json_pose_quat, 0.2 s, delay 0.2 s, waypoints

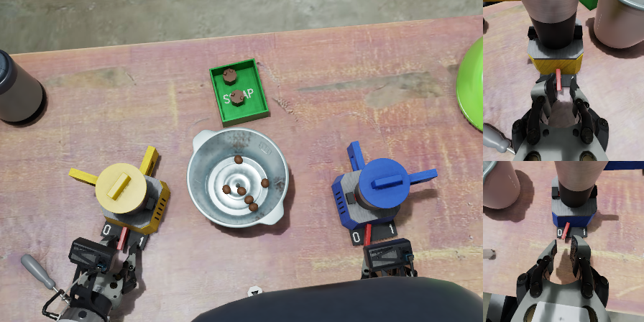R 230 -209 74, 76 8 -64, 11 -99 0, 25. L 289 229 40, 80 -33 -51, -39 -92 -1, 24. Camera 194 27 1082, 22 -2 -98, -9 -100 0
{"right": {"position": [0.230, -0.209, 0.074], "rotation": [0.023, -0.905, -0.049, -0.423], "gripper": 0.025}, "left": {"position": [0.289, 0.229, 0.040], "rotation": [0.096, 0.850, -0.174, 0.488], "gripper": 0.024}}

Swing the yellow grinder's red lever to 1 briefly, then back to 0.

{"right": {"position": [0.231, -0.209, 0.074], "rotation": [0.023, -0.905, -0.048, -0.423], "gripper": 0.024}, "left": {"position": [0.289, 0.223, 0.042], "rotation": [0.095, 0.851, -0.165, 0.489]}}
